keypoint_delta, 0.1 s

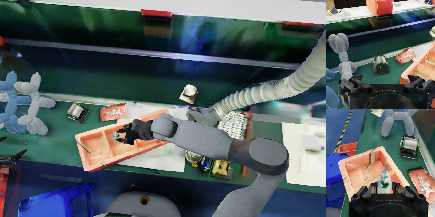R -210 971 255, -74 67 8, 11 0 99, 31. L -567 842 195, 39 60 70, 88 -1 -48, 102. Camera 1120, 0 93 37, 100 0 0

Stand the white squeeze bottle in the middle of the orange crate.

R500505501501501506500501493
